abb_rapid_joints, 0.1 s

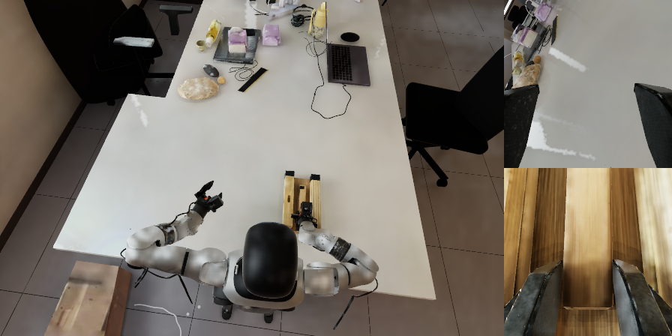R joints -20 -56 47 -34 93 20 -66, 282 -138 49, 71 -1 -70, -2 -100 0, 26. L joints -42 103 -84 -35 -31 -7 30, 298 185 155, 90 -33 -27, -41 -53 -74, 51. Camera -146 40 1057, 52 3 -86, 9 -100 3
T_ROB_R: MoveAbsJ [-20.1,-56.5,46.9,-33.5,92.6,19.9,-66.2], vmax, fine, tool0;
T_ROB_R: g_MoveTo 25.9;
T_ROB_L: MoveAbsJ [-41.8,103.1,-84.4,-34.7,-31.4,-7.4,30.1], vmax, fine, tool0;
T_ROB_L: g_MoveTo 51.3;

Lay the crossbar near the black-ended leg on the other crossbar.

T_ROB_R: MoveAbsJ [-20.0,-56.8,47.0,-33.5,92.5,19.9,-65.6], vmax, fine, tool0;
T_ROB_R: g_MoveTo 0.0;
T_ROB_L: g_MoveTo 52.5;
